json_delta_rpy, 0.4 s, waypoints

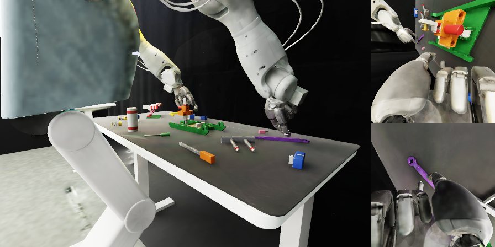R 588 -396 29, 28 -42 -86, -85 -53 -2, 21, tips -35 -81 200, -32 -107 200, -18 -75 101, 2 -78 93, 20 -85 82. L 532 49 94, -30 -81 -50, 54 29 -79, 23, tips -45 84 194, -44 115 195, -21 77 100, 0 79 94, 18 86 83. Camera -139 -683 200, 63 75 -19, 77 -64 0

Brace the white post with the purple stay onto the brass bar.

{"right": {"position": {"x": 3.8, "y": -2.9, "z": -19.2}, "rotation": {"roll": -0.2, "pitch": -0.3, "yaw": 0.1}, "grip": 0.21, "thumb": {"thumb_x": -0.3, "thumb_y": 0.7, "thumb_z": 0.3}, "index": {"index_x": -0.2, "index_y": -0.7, "index_z": 0.3}, "ring": {"ring_x": 0.1, "ring_y": 0.1, "ring_z": 0.1}}, "left": {"position": {"x": 0.0, "y": 0.3, "z": 0.0}, "rotation": {"roll": 0.0, "pitch": -0.1, "yaw": 0.0}, "grip": 0.26, "thumb": {"thumb_x": 0.1, "thumb_y": 0.1, "thumb_z": 0.0}, "index": {"index_x": 0.1, "index_y": -0.3, "index_z": -0.1}}}
